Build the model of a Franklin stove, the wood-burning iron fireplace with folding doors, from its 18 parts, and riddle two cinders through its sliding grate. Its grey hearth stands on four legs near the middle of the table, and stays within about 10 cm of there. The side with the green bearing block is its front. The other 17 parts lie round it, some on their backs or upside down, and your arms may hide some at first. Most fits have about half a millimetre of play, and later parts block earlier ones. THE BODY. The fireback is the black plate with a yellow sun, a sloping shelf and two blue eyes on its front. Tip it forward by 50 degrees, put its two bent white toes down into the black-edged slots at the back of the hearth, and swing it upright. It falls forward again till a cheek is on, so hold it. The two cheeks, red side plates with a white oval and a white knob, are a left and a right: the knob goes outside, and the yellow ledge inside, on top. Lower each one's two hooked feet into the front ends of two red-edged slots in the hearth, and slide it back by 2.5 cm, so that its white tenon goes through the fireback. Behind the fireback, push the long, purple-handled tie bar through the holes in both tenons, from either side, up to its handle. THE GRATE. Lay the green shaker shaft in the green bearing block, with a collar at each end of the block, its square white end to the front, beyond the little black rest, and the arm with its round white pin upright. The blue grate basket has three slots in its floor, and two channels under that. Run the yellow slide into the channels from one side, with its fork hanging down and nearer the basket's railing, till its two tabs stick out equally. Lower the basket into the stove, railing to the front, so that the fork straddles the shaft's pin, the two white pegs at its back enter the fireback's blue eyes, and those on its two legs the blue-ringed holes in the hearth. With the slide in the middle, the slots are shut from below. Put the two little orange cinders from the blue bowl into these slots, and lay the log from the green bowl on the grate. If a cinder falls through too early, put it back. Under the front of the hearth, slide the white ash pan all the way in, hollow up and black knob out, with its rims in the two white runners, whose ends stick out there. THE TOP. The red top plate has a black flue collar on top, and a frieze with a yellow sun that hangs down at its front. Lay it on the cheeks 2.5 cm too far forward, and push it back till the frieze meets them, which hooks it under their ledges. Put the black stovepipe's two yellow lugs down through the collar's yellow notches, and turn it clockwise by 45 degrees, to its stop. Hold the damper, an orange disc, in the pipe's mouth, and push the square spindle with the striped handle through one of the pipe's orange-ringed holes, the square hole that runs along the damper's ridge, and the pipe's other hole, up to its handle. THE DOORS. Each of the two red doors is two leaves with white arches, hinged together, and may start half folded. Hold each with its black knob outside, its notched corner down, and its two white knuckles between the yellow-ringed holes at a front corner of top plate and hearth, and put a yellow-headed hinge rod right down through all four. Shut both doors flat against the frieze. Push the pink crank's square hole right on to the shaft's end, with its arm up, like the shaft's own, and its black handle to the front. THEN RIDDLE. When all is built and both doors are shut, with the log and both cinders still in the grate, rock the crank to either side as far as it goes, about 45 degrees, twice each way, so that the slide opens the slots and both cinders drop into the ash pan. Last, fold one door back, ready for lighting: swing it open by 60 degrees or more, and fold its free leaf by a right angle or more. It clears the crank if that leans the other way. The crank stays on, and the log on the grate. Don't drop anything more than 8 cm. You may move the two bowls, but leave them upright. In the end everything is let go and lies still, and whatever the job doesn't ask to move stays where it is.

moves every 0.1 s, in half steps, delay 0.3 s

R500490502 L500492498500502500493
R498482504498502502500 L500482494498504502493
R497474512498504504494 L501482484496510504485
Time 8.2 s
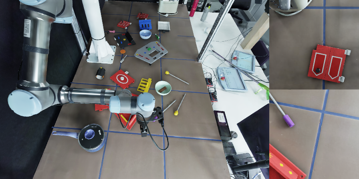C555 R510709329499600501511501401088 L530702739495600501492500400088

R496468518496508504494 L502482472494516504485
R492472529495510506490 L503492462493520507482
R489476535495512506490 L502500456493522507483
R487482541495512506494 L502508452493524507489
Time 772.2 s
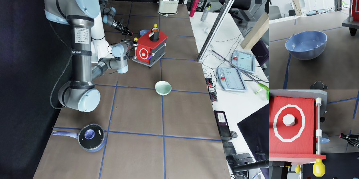C555 R497682500532539586406500535039 L489745614586551490478517404017

L502504504
L502502504
L502502504
L502502504
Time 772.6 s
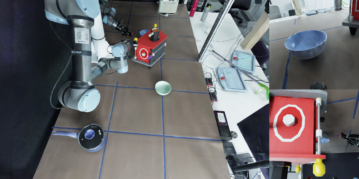C555 R497682500532539586406500535039 L489746614586551490479516404017

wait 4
L500502502502500500522
L500502502502500500522
L500502502502500500522
L500502502502500500522
L500500500500500500515
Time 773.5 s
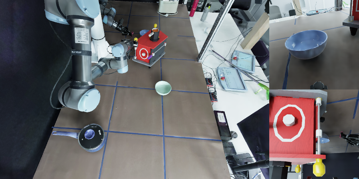C555 R497682500532539586406500535039 L489746614586551490479516404017

hold
hold
hold
hold
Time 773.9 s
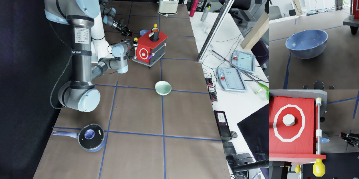C555 R497682500532539586406500535039 L489746614586551490479517404039

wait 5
L488494501
L478488502
L468482503
L468480505
L466478505
L464476505502502500500
L460476505504502502500
L460476507
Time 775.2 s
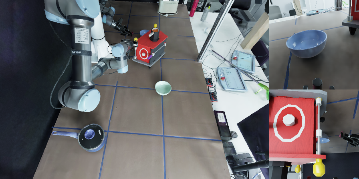C555 R497682500532539586406500535039 L486745614586551490479517404039

L462474505511508507500
L462472505515512511500
L468466501523518516500
L474464498530522522500
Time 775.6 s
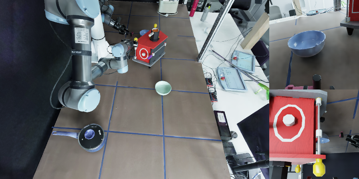C555 R497682500532539586406500535039 L482742615585551490478518404039

L481460492534526527500
L489460487539528531500
L497462484541530533500
L506464481543532535500
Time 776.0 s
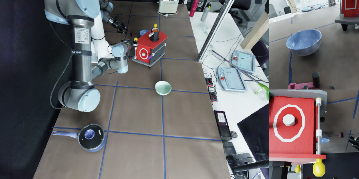C555 R497682500532539586406500535039 L478738615581557490471524407039

L510468481543534535500
L514474479543534535500
L518480478543534535500
L520484474543534535500
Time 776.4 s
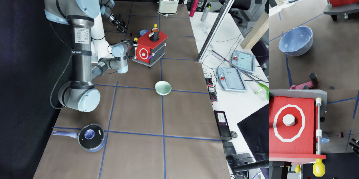C555 R497682500532539586406500535039 L477734613572569491457534416039

L520490474543534535500
L520494476545534534500
L520498476545534534500
L520500478545534534500
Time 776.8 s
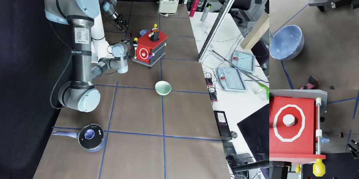C555 R497682500532539586406500535039 L479731611560580496441541431039

L520502478545534534500
L518504480545532534500
L515504485534526527500
L513504489536524525500
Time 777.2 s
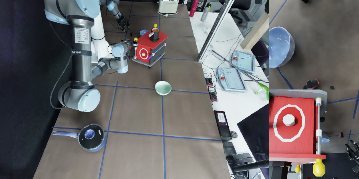C555 R497682500532539586406500535039 L482731608548588504426543448039

L511504489534524525500
L509504491530520520500
L509504491532522521500
L509504491534522521500
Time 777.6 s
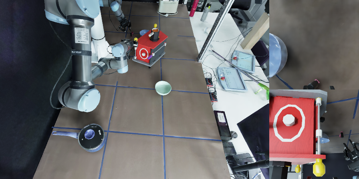C555 R497682500532539586406500535039 L483732605537592514416540464039

L507502493530520520500
L507502493532520521500
L507500493534520521500
L508500495532520521500
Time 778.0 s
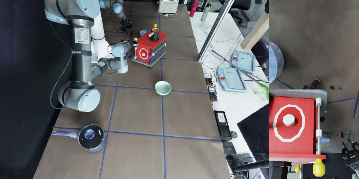C555 R497682500532539586406500535039 L484732604531592523409536477039

L506498496532520521500
L506498496532520521500
L506496498532520521500
L506496498534520523500
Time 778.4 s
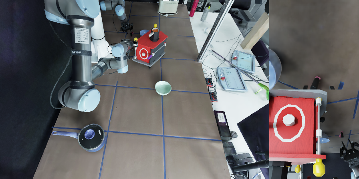C555 R497682500532539586406500535039 L485732603525591533405530490039

L506496500536522525500
L504496500532520521500
L504496502532520521500
L504498504532520521500
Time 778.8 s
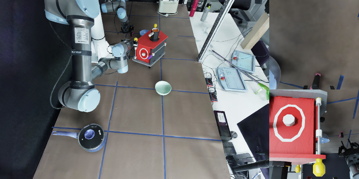C555 R497682500532539586406500535039 L486732602520588543402522501039

L504500506530520522500
L505502508526516518500
L505502508519512514500
L503504508515510511500
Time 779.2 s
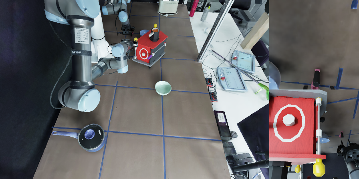C555 R497682500532539586406500535039 L486732602517584551401513511039

L503504508513508509500
L503504508511508507500
L503504508508506505500
L502502506506504503500
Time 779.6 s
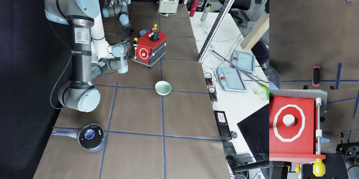C555 R497682500532539586406500535039 L487732603514580559402504519039

L502502504
hold
hold
hold
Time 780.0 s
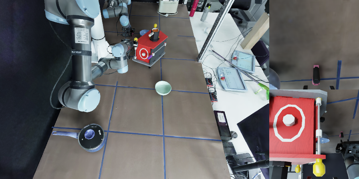C555 R497682500532539586406500535039 L487733604514578561402501521039

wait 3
L501508508
L503518516498498500500
L506528522
L506530524
L506532526
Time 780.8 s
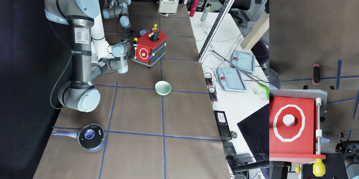C555 R497682500532539586406500535039 L487733604514577562402500522039

L506534528
L506536530498498500500
L507538532
L507540532
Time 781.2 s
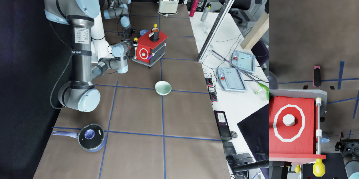C555 R497682500532539586406500535039 L488736607514578562402501521039

L507540532
L507540532
L504536530498498500500
L504532526
